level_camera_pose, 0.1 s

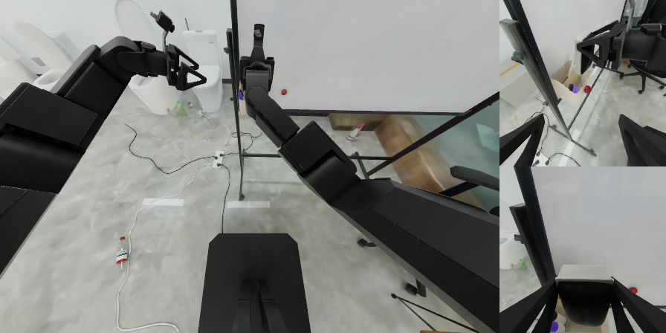R 25 243 550, 3 17 99, 100 1 -3, 54. L -160 233 474, 82 42 39, 43 1 -90, 85. Base. Camera 1337, 0 87 50, 100 0 0
R506561387503517599600501497054 L460558368582542539543501410085 B500500500

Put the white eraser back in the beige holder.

R506563387503518598600503496013
